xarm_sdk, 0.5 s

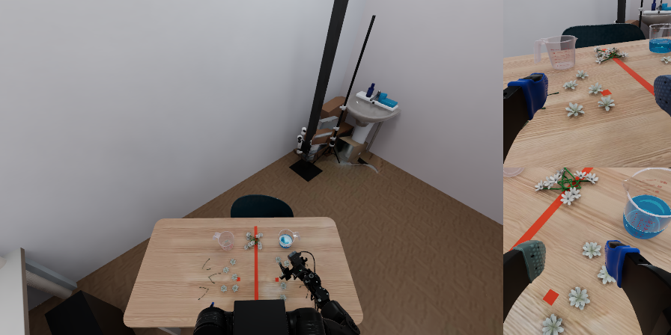R 317 -146 132, 68 48 -55, 54 -84 -7, 54. L 122 155 109, 97 -24 10, -23 -97 -8, 95. Camera -94 13 1249, 69 0 -72, -1 -100 -2
right.set_servo_cartesian([316.7, -146.1, 132.3, -172.8, -56.4, 26.8])
right.set_gripper_position(479)
left.set_servo_cartesian([121.8, 154.6, 109.3, -40.7, -82.5, -152.9])
left.set_gripper_position(850)

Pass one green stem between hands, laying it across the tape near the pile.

right.set_servo_cartesian([328.2, -221.6, 96.3, -176.4, -51.8, 16.0])
right.set_gripper_position(219)
